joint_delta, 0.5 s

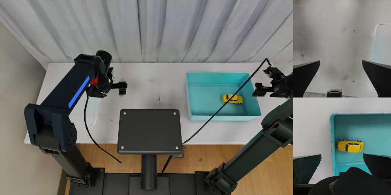R joints -39 132 118 -76 -10 -40, 366 -503 181, 13 12 -98, -3 99 12, 83. L joints -10 107 86 -69 6 -10, 339 178 191, 0 -10 -100, -3 99 -10, 84. Camera 2 0 875, 44 3 -90, 3 -100 -1

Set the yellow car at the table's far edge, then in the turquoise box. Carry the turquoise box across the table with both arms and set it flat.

done
